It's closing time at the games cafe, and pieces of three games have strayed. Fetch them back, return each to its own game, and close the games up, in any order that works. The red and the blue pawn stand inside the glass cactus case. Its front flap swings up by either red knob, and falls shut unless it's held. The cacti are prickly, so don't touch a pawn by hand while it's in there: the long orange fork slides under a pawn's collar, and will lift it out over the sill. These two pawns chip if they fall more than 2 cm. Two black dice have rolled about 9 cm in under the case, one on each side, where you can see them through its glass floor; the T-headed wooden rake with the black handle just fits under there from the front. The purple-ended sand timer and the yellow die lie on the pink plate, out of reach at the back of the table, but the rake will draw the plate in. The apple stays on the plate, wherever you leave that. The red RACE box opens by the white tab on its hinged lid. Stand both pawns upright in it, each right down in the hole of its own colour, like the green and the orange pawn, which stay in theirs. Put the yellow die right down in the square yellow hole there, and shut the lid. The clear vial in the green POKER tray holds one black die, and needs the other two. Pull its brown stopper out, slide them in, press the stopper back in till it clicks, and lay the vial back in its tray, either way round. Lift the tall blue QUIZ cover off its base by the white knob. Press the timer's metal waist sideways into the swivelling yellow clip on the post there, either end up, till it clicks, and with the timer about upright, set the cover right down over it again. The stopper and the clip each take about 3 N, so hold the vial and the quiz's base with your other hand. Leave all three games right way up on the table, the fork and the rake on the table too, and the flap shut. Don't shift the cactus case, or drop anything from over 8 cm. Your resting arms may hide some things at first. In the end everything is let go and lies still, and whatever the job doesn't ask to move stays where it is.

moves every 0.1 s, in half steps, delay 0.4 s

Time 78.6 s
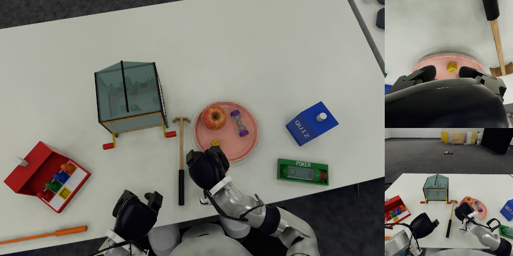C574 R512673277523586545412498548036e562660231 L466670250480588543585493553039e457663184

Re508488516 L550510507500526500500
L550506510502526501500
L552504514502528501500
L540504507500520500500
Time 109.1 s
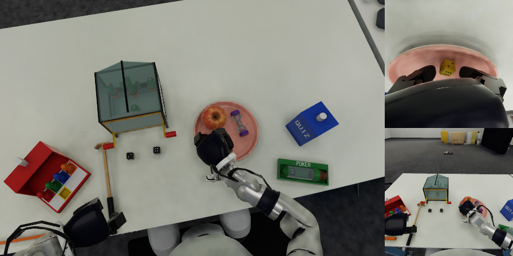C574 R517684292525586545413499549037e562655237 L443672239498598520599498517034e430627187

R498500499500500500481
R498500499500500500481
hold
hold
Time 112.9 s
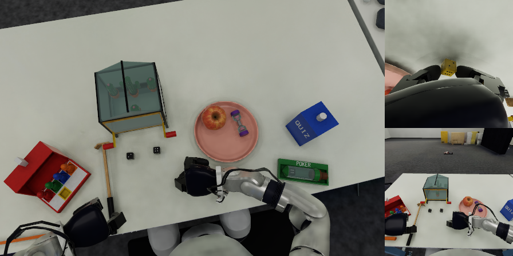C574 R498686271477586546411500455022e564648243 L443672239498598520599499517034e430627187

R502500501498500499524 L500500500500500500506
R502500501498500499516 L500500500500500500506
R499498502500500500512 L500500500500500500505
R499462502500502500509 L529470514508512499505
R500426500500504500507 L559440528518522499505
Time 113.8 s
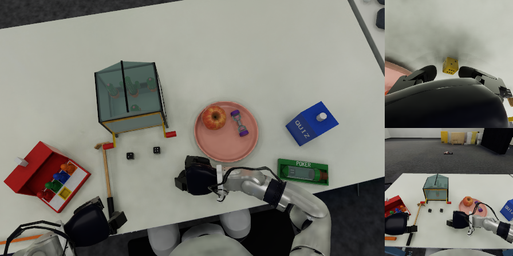C574 R499683272479586546410501457034e565647243 L445670241498597523599498514035e430627187

R517486500498518506505 L553500516507516498505
R526490499495522506505 L561506522510516497505
R536492499494528508500 L578504533514520498500
R520490500498518506500 L550506520510514500500
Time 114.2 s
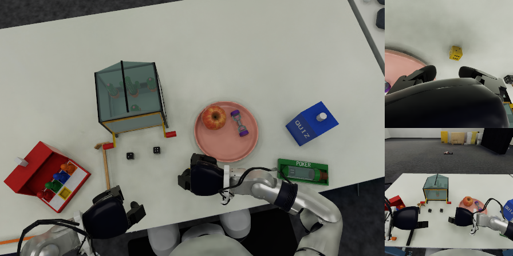C574 R502676271482588545406498466035e570645241 L458662248503594535600497499035e430629192

R520490500498518506500 L549516518509516502500
R527492500496522505500 L555522526513518502500
R536494499495528506500 L572526533517522500500
R522492501498518506500 L545522520510514503500
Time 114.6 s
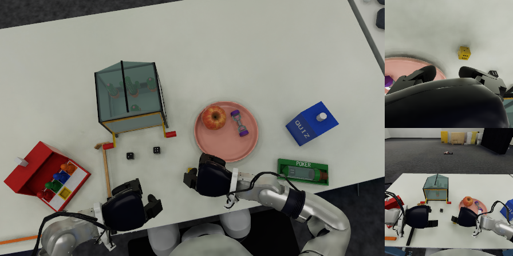C574 R507675270485589544402494479036e574645237 L468662252508591541599496489036e431635198

R523492499498518506500 L537536517510512503500
R528494499496522505500 L539550518513516502500
R537494497494528505500 L547560524517520500500
R543492499494532508500 L529542514510514503500
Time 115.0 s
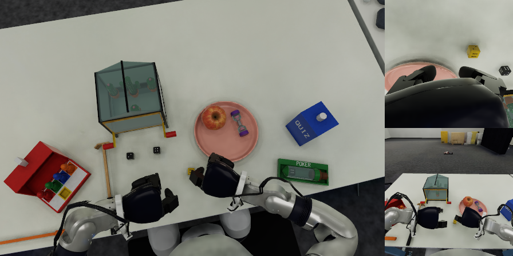C574 R512675270489590543401491493036e577645233 L478665257513587547598496479036e434642205

R551492498494538508500 L515520506506508502500
R554490498494542508500 L509502502
R554488498493542510500 L510496500
R556488499493542510500 L510496500e495488506
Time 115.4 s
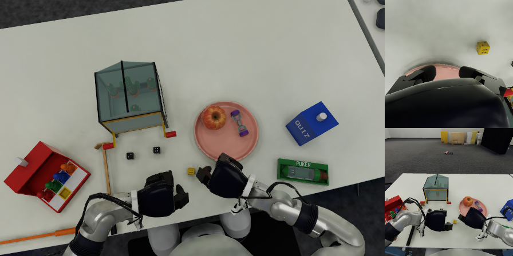C574 R518674270493591541401489507036e580645229 L485673260517584551596498471036e438647208

R556490499493542510500 L510496500e494486508
R554490498494542508500 L510496497
R556490499494542508500 L507498498
R557490497492542507500e507498463
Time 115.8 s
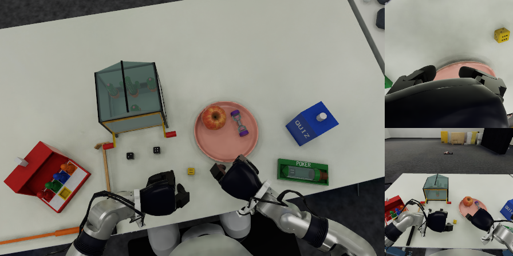C574 R527674269499593536406486533036e584643222 L485675261517584552595499470036e438648209

R557492497492542507500e506500465
R556490499494542508500
R556490499494542508500
R558492496492542507500
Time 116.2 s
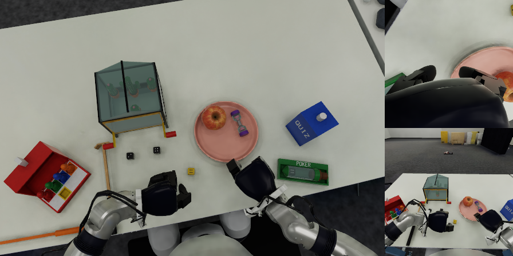C574 R537673268503595530419484557036e586642216 L486674261518583553595499469036e438647210

R560492497492542507500
R560492497492542507500 Le493488502
R560492497492542507500 Le493486502
R558492496491542506500
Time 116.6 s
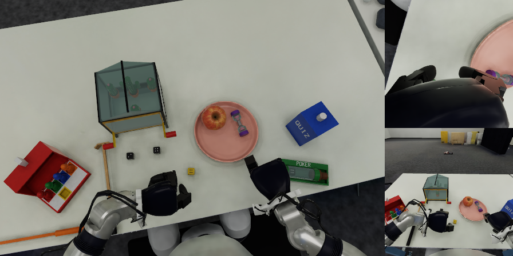C574 R547673268505597523437485577036e587641211 L486674261519583553595499468036e438646210

R559494494491542506500
R561494495491542506500e498506486
R561496495492542504500e498508486
R544496498496528502500
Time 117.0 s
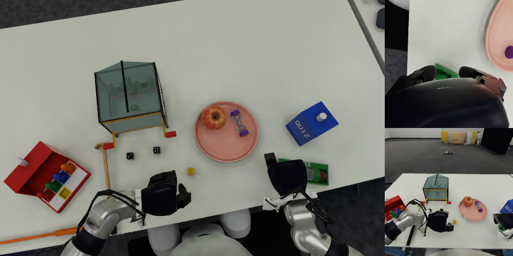C574 R557672267505599516460487591036e587641209 L486674261518583553595499468036e437645210

R540496497496526499500
R539498494494526501500
R541500495494526501500
R530498497497518500500
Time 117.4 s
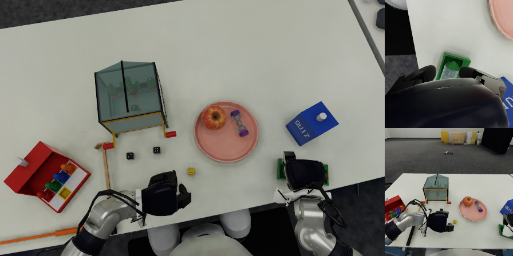C574 R566671267503600509484492598036e587641207 L486674261519583553595499468036e437645210

R525504496496516499500
R522506497497514498500
R522506497498516499500
R521508495498514499500 Le495490504
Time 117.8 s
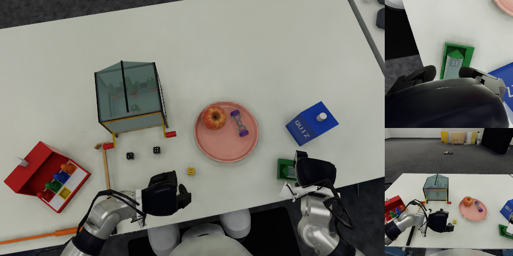C574 R571671266502600505498495600036e587641207 L486674261519583552595499468036e437645210

R521508498498514499500 Le495488504
R521508498497514498500
R517504497497510498500
R511502496498506496500
